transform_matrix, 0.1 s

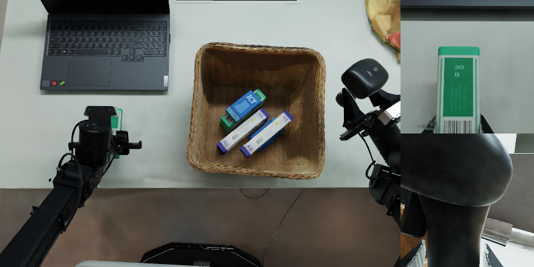R 496 -295 224, 81 57 17, 58 -82 0, 46. L 399 256 60, 58 2 -81, 5 -100 1, 33. Camera 214 24 914, 23 1 -97, 6 -100 0
right matrix: -0.141 0.576 0.805 0.496 -0.096 -0.817 0.568 -0.295 0.985 0.003 0.170 0.224; gripper: 0.046
left matrix: 0.811 0.046 0.583 0.399 0.046 -0.999 0.015 0.256 0.583 0.014 -0.812 0.060; gripper: 0.033

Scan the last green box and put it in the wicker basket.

right matrix: -0.139 0.576 0.805 0.496 -0.097 -0.817 0.568 -0.295 0.985 0.001 0.170 0.224; gripper: 0.001
left matrix: 0.763 -0.034 0.645 0.399 0.016 -0.997 -0.071 0.225 0.646 0.065 -0.761 0.127; gripper: 0.022
